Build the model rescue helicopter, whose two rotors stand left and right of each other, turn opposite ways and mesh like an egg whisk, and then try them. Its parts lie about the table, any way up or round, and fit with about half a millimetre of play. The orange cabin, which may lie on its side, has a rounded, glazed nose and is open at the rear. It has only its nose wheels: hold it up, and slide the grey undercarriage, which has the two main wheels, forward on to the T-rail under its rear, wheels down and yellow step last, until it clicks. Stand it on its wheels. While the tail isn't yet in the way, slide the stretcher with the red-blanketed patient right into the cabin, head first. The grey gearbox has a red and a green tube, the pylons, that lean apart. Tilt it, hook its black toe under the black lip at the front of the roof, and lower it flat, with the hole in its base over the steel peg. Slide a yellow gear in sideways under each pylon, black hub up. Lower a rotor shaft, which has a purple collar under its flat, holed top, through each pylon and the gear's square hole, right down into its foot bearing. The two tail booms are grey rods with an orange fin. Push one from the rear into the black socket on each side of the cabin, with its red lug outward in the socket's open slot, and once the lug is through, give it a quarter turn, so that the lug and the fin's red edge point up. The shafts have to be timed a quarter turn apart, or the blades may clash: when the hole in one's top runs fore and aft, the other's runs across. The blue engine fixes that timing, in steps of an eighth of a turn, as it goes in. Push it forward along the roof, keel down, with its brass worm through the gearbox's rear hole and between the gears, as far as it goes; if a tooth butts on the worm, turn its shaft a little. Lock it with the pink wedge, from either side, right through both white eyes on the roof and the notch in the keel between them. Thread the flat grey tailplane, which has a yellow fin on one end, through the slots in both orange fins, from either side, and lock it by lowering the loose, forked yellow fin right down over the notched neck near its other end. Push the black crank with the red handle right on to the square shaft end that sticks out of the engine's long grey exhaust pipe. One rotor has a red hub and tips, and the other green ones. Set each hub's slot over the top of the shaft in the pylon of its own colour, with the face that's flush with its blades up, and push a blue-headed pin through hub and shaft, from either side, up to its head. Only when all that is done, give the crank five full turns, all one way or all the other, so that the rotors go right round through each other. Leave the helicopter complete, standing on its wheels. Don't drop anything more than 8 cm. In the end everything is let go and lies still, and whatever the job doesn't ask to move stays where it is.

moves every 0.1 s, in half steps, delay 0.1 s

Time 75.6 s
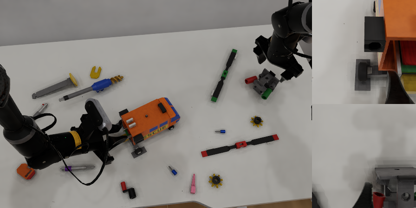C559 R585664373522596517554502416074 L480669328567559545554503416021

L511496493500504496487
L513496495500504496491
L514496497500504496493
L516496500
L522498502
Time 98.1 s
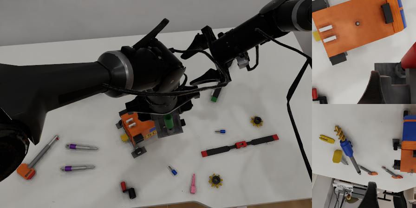C559 R519640356428569495523517404068 L502637328497598520597498525057

L441512530511474545490
L442512532516472544490
L444512534520472542490
L454520537522474539490
L464524536521476534490
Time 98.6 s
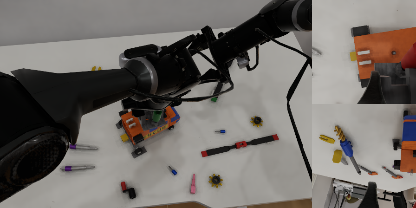C559 R519640356428569495523517404068 L493640334470591528589517542057

L473522529519482528490
L482522520512488519490
L491518513507492513490
L495514512503496510490
L495512508501496510490
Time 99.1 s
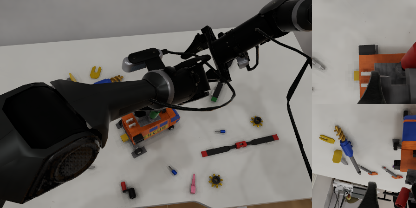C559 R519640356428569495523517404068 L493644338462587532585520549057

L495512508501498510490
L493512505501498510490
L493514505501498510490
L492508503501498510490
L490502503501498508490
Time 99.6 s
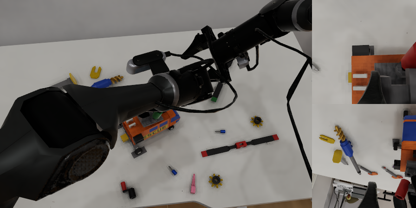C559 R519640356428569495523517404068 L494648339461586532585521549057

L488498501501498508490
L488498501501498508490
L488498501501498508490
L488498501501498508490
L490498501501498506490
L494498501
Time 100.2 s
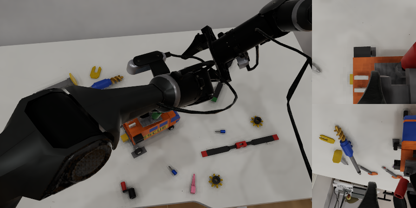C559 R519640356428569495523517404068 L493647339458585532584522550057

hold
hold
hold
hold
R511496495509496495500
R524492486517490488500
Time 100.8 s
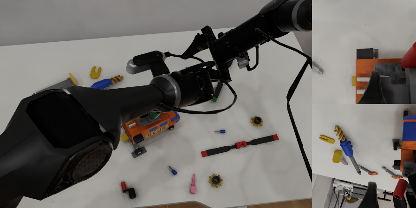C559 R519640356428570495523517404068 L493647339457585532583523550057

R536488480526484483500
R545488475535478477500
R549488471537474476500
R549488469537472476500
R550488467537472476500
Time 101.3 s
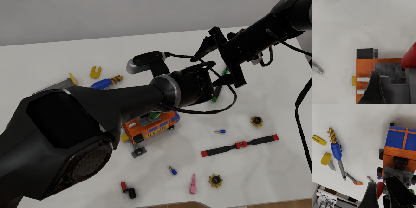C559 R528636348440580501541532415068 L493647339457585532583523550057

R552488467537472476500
R552490467535470475500
R552490467535468475500
R552490465535468475500
R552492465533468475500
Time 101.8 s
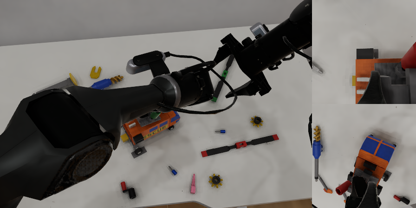C559 R538633339452587508563541434068 L493647339457585532583523550057

R550492465533466473500
R550492465533466473500
R550492465533466473500
R548494465531464475500
R548494465531464475500
